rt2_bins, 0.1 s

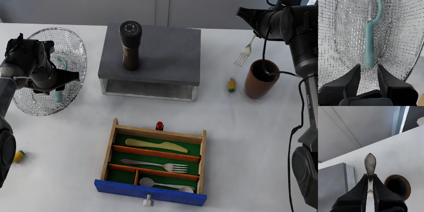R 576 -248 251, 64 1 -77, -26 -94 -23, 9. L 483 289 74, 18 2 -98, 16 -99 1, 30. Camera 5 7 861, 49 -1 -87, 2 -100 3

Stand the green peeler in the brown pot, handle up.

0 126 136 128 137 130 125 255 129 128 122 128 128 128 176
